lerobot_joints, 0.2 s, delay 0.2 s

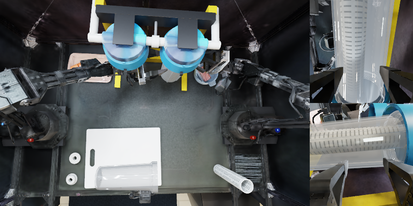R joints -75 1 53 -71 -82 -54, 255 -186 236, 10 99 6, 2 -6 100, 61. L joints 34 22 21 35 -51 154, 246 -68 224, 14 -99 3, 99 14 -2, 61. Camera -7 0 856, 14 -5 -99, -1 -100 5
{"right_j1.pos": -75.2, "right_j2.pos": 0.7, "right_j3.pos": 53.0, "right_j4.pos": -70.8, "right_j5.pos": -81.5, "right_j6.pos": -54.4, "right_grip.pos": 100, "left_j1.pos": 34.4, "left_j2.pos": 21.7, "left_j3.pos": 21.5, "left_j4.pos": 35.0, "left_j5.pos": -51.4, "left_j6.pos": 154.0, "left_grip.pos": 100}

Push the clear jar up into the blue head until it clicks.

{"right_j1.pos": -72.2, "right_j2.pos": -2.0, "right_j3.pos": 51.3, "right_j4.pos": -70.2, "right_j5.pos": -81.1, "right_j6.pos": -51.1, "right_grip.pos": 100, "left_j1.pos": 32.4, "left_j2.pos": 19.7, "left_j3.pos": 19.7, "left_j4.pos": 36.2, "left_j5.pos": -50.1, "left_j6.pos": 151.4, "left_grip.pos": 100}
